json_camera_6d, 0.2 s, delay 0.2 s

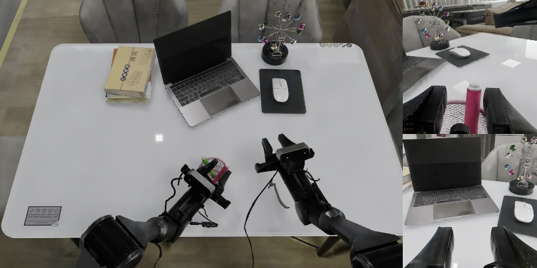R 202 21 883, -28 -73 62, 96 -24 15, 32. L 53 101 894, 62 -63 47, 76 62 -18, 31. Camera 955, 1 -48 -88
{"right": {"position": [0.202, 0.021, 0.883], "rotation": [-0.040, -0.635, -0.772, 0.959, -0.242, 0.149], "gripper": 0.032}, "left": {"position": [0.053, 0.101, 0.894], "rotation": [0.177, -0.468, -0.866, 0.762, 0.622, -0.180], "gripper": 0.031}}

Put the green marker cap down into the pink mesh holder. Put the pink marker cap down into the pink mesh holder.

{"right": {"position": [0.202, 0.020, 0.883], "rotation": [-0.041, -0.634, -0.772, 0.959, -0.242, 0.148], "gripper": 0.032}, "left": {"position": [-0.002, 0.076, 0.850], "rotation": [0.179, -0.480, -0.859, 0.826, 0.548, -0.134], "gripper": 0.032}}
